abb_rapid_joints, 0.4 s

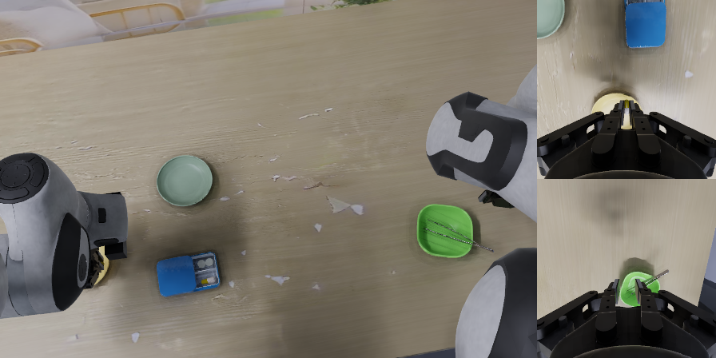R joints -36 -9 4 -156 1 147 12, 338 -433 133, 0 0 -100, -100 -1 0, 24. L joints -18 -1 14 -162 1 161 43, 366 193 62, 0 1 -100, -100 6 0, 8. Camera 48 -25 983, 40 -8 -91, -21 -98 0
T_ROB_R: MoveAbsJ [-36.4,-9.3,4.4,-155.9,1.1,146.6,11.7], vmax, fine, tool0;
T_ROB_R: g_MoveTo 24.1;
T_ROB_L: MoveAbsJ [-18.4,-0.6,14.0,-161.9,1.3,161.2,42.6], vmax, fine, tool0;
T_ROB_L: g_MoveTo 8.3;

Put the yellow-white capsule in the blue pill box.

T_ROB_R: g_MoveTo 24.0;
T_ROB_L: MoveAbsJ [-24.1,-2.7,6.8,-163.1,1.4,160.3,27.4], vmax, fine, tool0;
T_ROB_L: g_MoveTo 8.1;
